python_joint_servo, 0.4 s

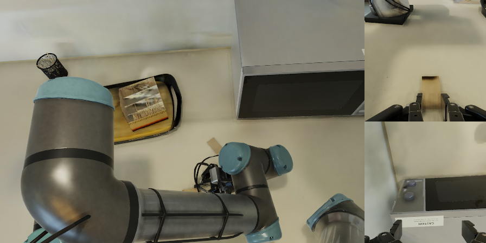R joints 44 -127 111 -94 -70 -40, 368 -459 430, 47 0 -88, 3 100 1, 87. L joints 11 -59 103 -88 -89 2, 211 53 16, -12 70 -70, 99 16 0, 31. Camera 7 0 876, 47 13 -87, 6 -99 -11
right.servo_j([0.768, -2.225, 1.930, -1.638, -1.227, -0.707])
right.gripper.move(0.087)
left.servo_j([0.198, -1.030, 1.794, -1.540, -1.548, 0.026])
left.gripper.move(0.031)

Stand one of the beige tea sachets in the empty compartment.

left.servo_j([0.198, -1.068, 1.780, -1.499, -1.548, 0.027])
left.gripper.move(0.000)
